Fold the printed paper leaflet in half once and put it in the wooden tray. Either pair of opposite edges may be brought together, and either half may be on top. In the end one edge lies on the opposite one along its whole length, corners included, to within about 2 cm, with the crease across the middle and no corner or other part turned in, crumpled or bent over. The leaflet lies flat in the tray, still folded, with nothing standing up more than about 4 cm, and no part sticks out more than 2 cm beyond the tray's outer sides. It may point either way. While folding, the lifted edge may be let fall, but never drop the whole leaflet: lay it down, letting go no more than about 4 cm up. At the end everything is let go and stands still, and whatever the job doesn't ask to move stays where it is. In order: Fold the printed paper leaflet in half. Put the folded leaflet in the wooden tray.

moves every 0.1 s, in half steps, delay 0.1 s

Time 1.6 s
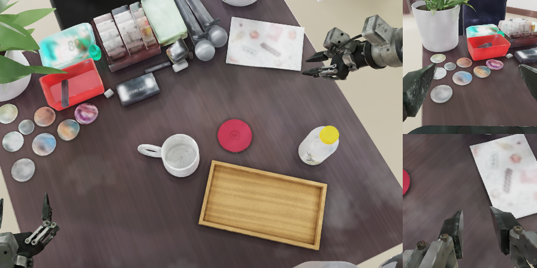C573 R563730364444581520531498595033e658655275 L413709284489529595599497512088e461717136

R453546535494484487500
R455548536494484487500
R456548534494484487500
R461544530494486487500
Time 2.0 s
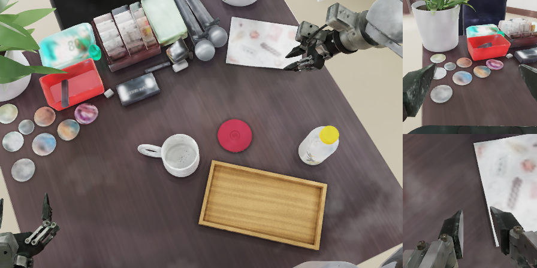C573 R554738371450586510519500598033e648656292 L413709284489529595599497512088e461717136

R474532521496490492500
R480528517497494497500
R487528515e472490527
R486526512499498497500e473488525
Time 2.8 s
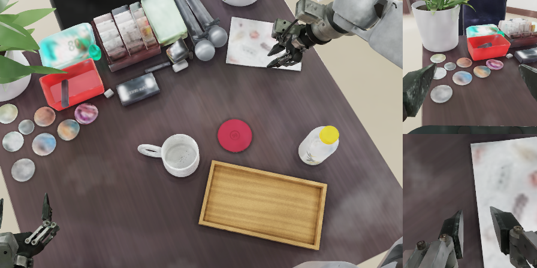C573 R546748377454589504512502599033e635655306 L413709284489529595599497512088e461717136

R494512504
R495512503
R495510503e486490510
R495510503498498499500e486488512
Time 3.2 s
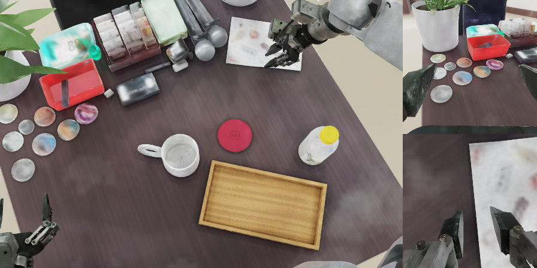C573 R545750378455589503511502599033e634655307 L413709284489529595599497512088e461717136

R498504506
R498500506
hold
hold
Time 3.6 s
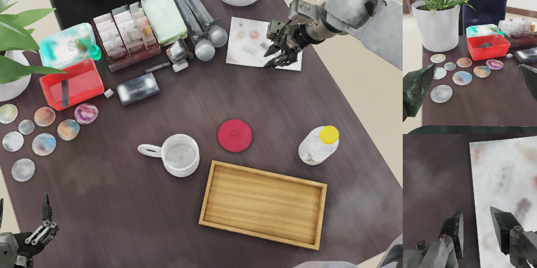C573 R545751378455589503511502599033e632654309 L413709284489529595599497512088e461717136

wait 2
R500502500
R500508500
R499510502
R500514500500502500500
R502514501
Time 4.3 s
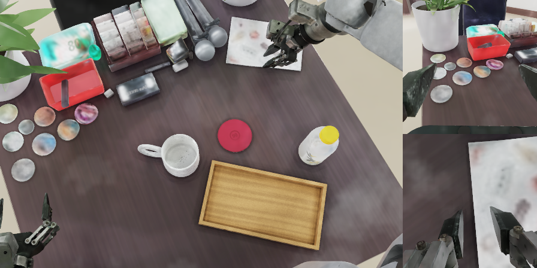C573 R544752379455589503511502599033e632654309 L413709284489529595599497512088e461717136

R501514496
R501514498498502499500
R500514500e492490506
R502514501e492490506
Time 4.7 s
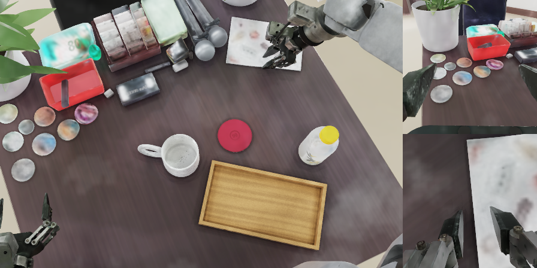C573 R544754379455589503512503599033e631654309 L413709284489529595599497512088e461717136

R504510501
R501508503
R500508500
R501512498
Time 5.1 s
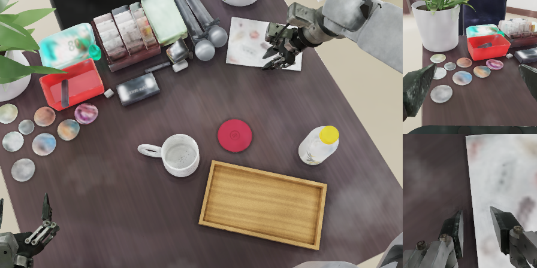C573 R544756379455589503512502599033e630654310 L413709284489529595599497512088e461717136

R501514498
R501512498
R501512498
R501512498
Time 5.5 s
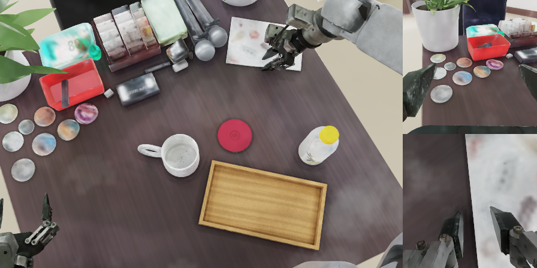C573 R544757379455589503512502599033e630654310 L413709284489529595599497512088e461717136

R503514499e494492504
R500500500
R500500500500500500500
hold
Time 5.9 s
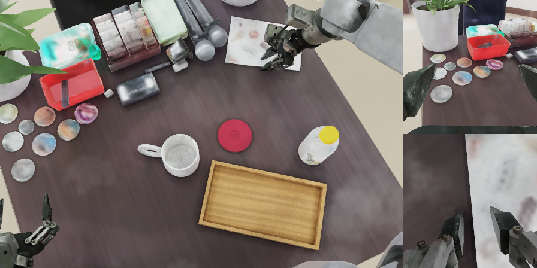C573 R544758379455589503512502599032e629653311 L413709284489529595599497512088e461717136

hold
R503504499500500500468
R503506499500500500468
R503506499500500500479
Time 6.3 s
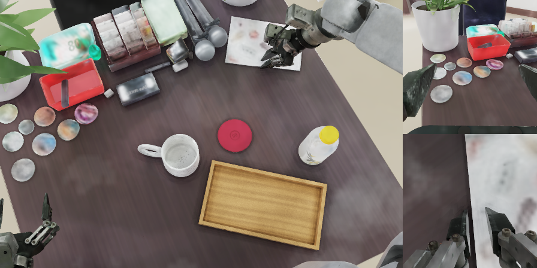C573 R543758379454589503512502599015e629653311 L413709284489529595599497512088e461717136

R501504498500500500492
R501496471500500500492
R500488441500500500492
R498488447
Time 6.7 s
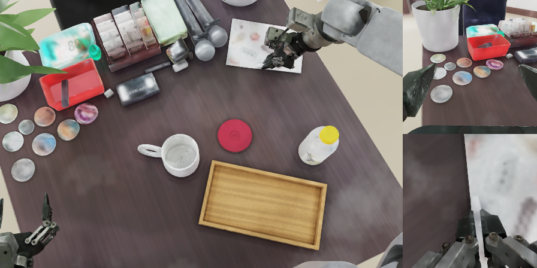C573 R544758376454589504513502599009e631653309 L413709284489529595599497512088e461717136

R496476453
R499464449
R500436494501500504492
R502414545
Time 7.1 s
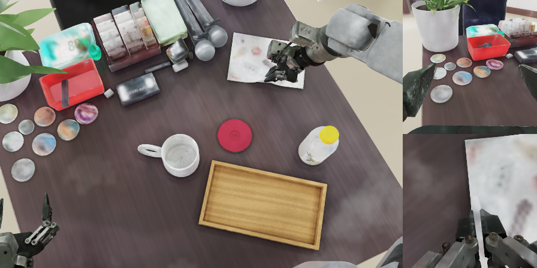C573 R544753366454589502512504599009e638652304 L413709284489529595599497512088e461717136

R504438554
R498474527
hold
hold
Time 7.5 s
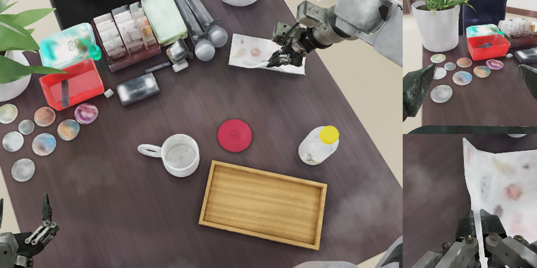C573 R545744372453588504513503599009e637650304 L413709284489529595599497512088e461717136

hold
R503492530501502498492
R506486559
R509482570501504498492
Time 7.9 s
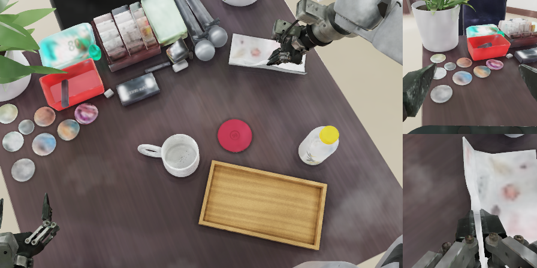C573 R545743375453588503513503599009e635649305 L413709284489529595599497512088e461717136

R511498571
R508512572
R512522562501504498492
R511538552
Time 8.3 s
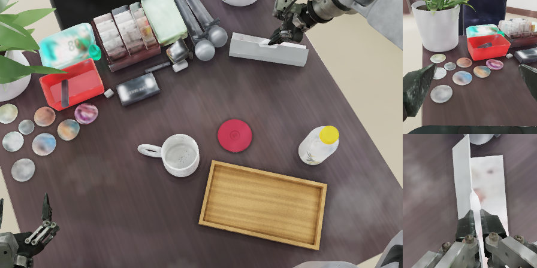C573 R547743389454589504514502599009e627649311 L413709284489529595599497512088e461717136

R508554547e453512529
R509554537499502497492e455514528
R510532520499502496520
R504510506501502498520
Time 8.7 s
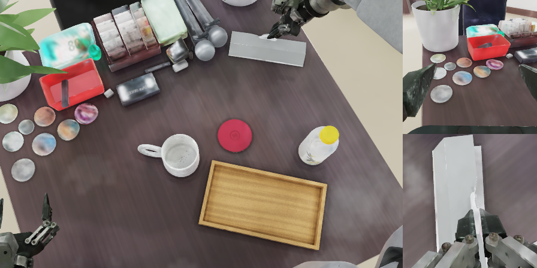C573 R548751397455589505516502599010e620651316 L413709284489529595599497512088e461717136

R500502500500500500516
R500502500500500500506
hold
hold
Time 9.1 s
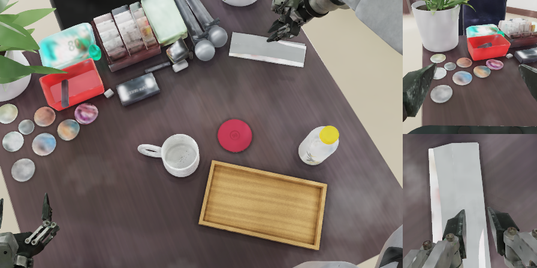C573 R548752398455589505516502599027e619651317 L413709284489529595599497512088e461717136

hold
hold
R501520504
R501538509
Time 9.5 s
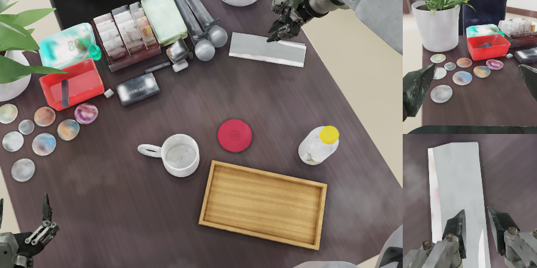C573 R548753398455589506516502599027e619652317 L413709284489529595599497512088e461717136

R503534505
R501518503
R501506503499500497472
R502506501499500497472
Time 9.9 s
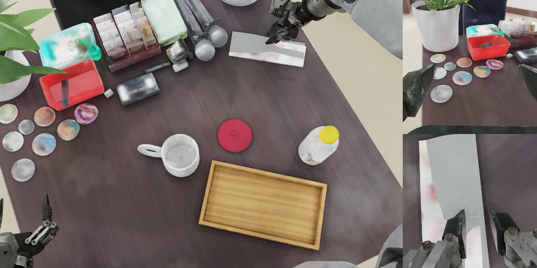C573 R548757399455589505516502599023e617654318 L413709284489529595599497512088e461717136

R503506499501500498482
R505508497501500498490
R505506497499500497490
R505506497499500497492
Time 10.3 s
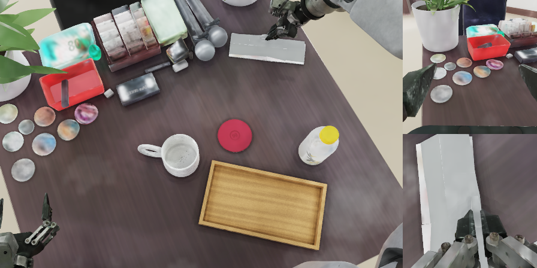C573 R547757399455589506516502599009e616654318 L413709284489529595599497512088e461717136

R505506497499500497492
R505506497500500500492
R505470485
R502432473
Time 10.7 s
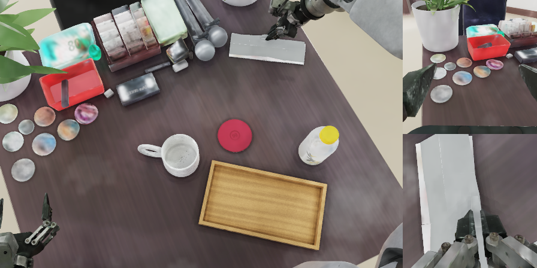C573 R548757398456589505516502599009e617653318 L413709284489529595599497512088e461717136

R490408459
R479400449
R481438467
R486470491
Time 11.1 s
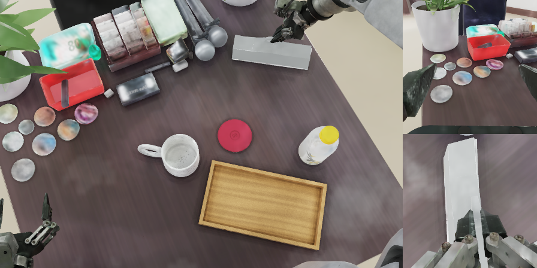C573 R548744390456590505517503599009e626647312 L413709284489529595599497512088e461717136

R493488502
R496488505
R496488505
R496488505
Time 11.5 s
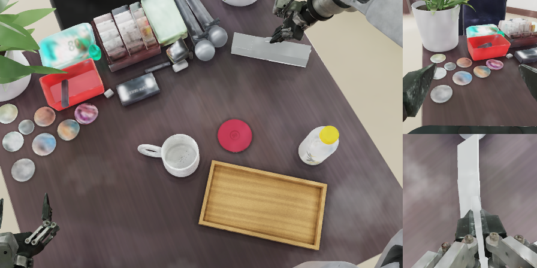C573 R547742389456590505516503599009e627647312 L413709284489529595599497512088e461717136

R497492503
R497494503
R497494501
R497496501
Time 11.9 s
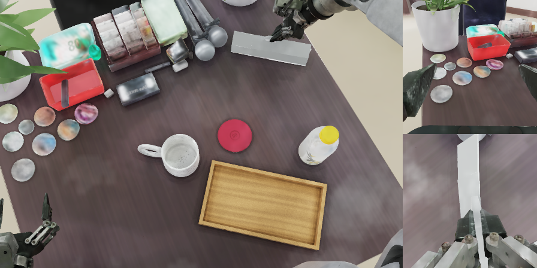C573 R547741389456590505516502599009e627646311 L413709284489529595599497512088e461717136

hold
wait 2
R492490472498500499492
R486478445496500501492
R482472440496500501492
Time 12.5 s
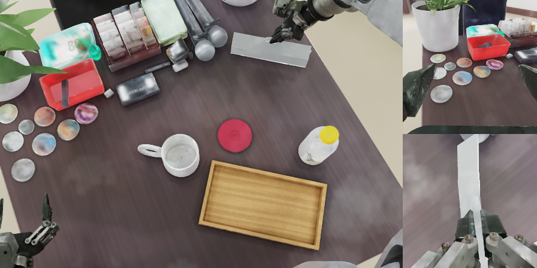C573 R547740386456590504517503599009e629646310 L413709284489529595599497512088e461717136

R482476440496500501492
R480480433495500503492
R481482429e527482475
R489490456e513478485
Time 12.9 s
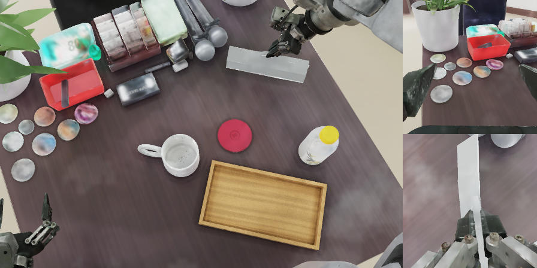C573 R543735373455589502518507598009e634645306 L413709284489529595599497512088e461717136

R493496456496498499492
R492498441494502498492
R484496426496500501492
R488496452
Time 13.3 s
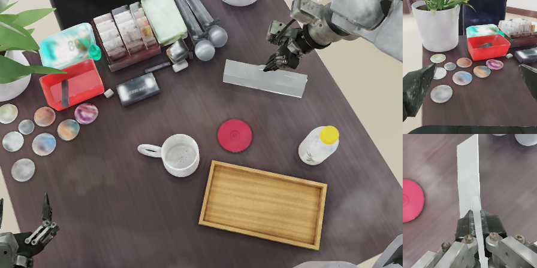C573 R541734362455589500518510598009e638642302 L413709284489529595599497512088e461717136

R489496455497500501492e508480488
R487496441496502501492e505460485
R488498427494500498492
R495500456
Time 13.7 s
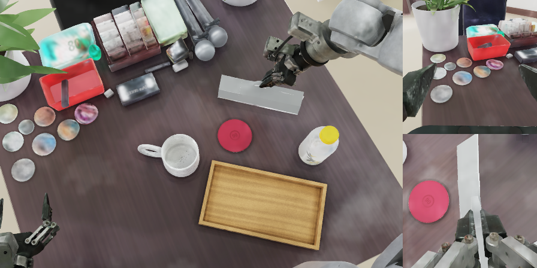C573 R537733351453588497519513597009e640639299 L413709284489529595599497512088e461717136

R494500454
R490500440496500499492e503470484
R487500422494498500492
R495500456
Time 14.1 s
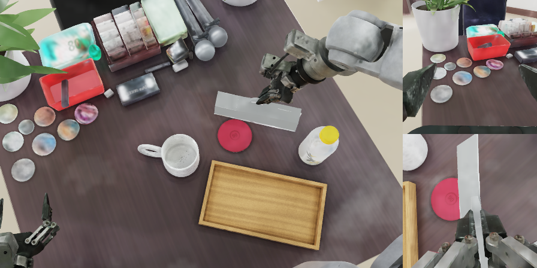C573 R535732340453588495519515597009e641634296 L413709284489529595599497512088e461717136

R494500452498500499492e501476490
R490500440496502501492e500472487
R487502422
R493502456
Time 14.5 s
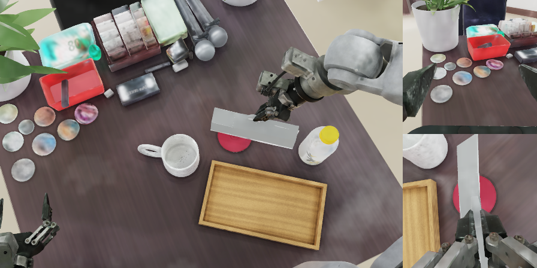C573 R533732329453588494520518596009e642630294 L413709284489529595599497512088e461717136

R497500451496500501492e499478489
R499500439494502500492e503476484
R501502425
R500502454
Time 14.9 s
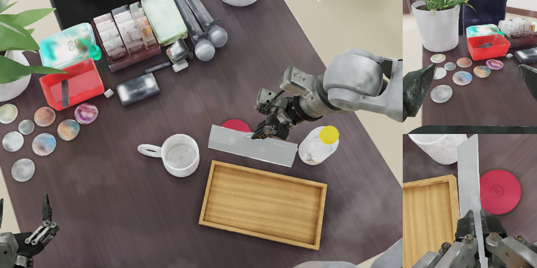C573 R532732318453588492521520596009e643627291 L413709284489529595599497512088e461717136

R503502451496500501492e505484485
R511502439494502500492e512484475
R516504423
R508502454
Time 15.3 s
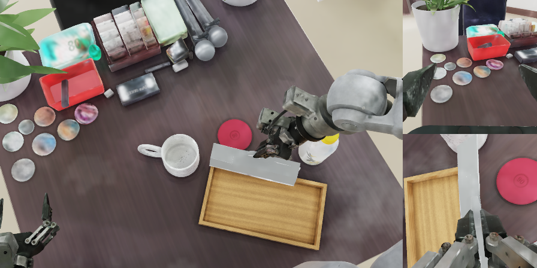C573 R533732307453587489521523595009e645626287 L413709284489529595599497512088e461717136

R507500452496500501492e505480478
R514502442e508472469
R522506425496500499492
R511504451
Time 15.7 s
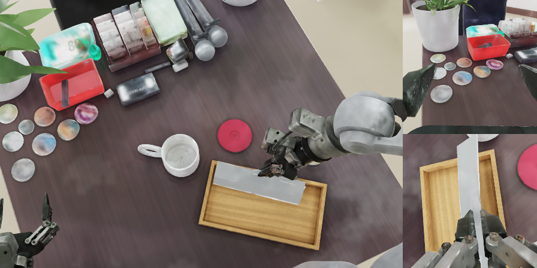C573 R535733295452587488521525594009e648624282 L413709284489529595599497512088e461717136

R501516456e482460498
R500530448e469450511
R510540430
R509552465
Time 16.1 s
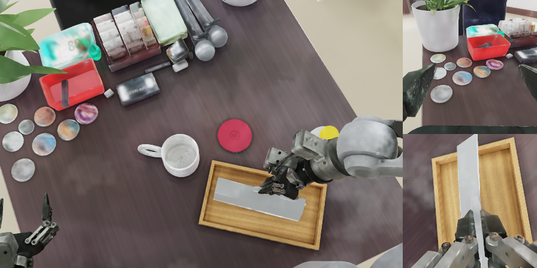C573 R535736286451587488522525594009e646620281 L413709284489529595599497512088e461717136

R508558501e469498545
R509556518e460488546
R517550512
R513536512
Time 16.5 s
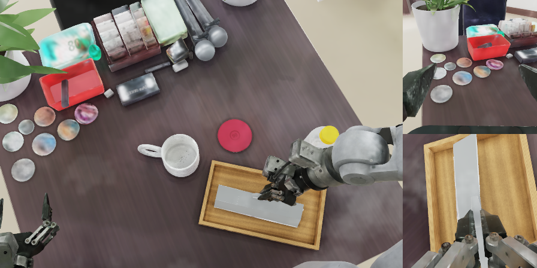C573 R536746286451586487521526594009e642620288 L413709284489529595599497512088e461717136

R509524518
R507518519e480490517
R506516514e478486516
R508514509
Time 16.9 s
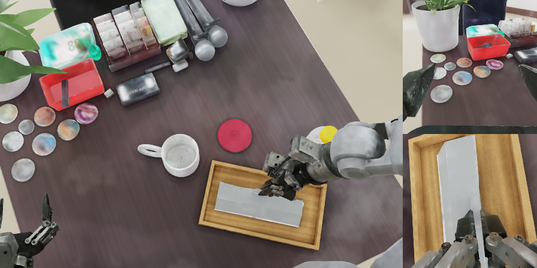C573 R537750289451586487521526594009e639621291 L413709284489529595599497512088e461717136

R506512506
R504510508
R504510508
R504510508
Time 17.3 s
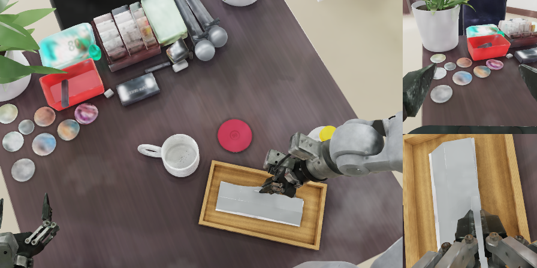C573 R538752291452587487521526594009e638621293 L413709284489529595599497512088e461717136

R504508508
R503506505
R502504501
hold
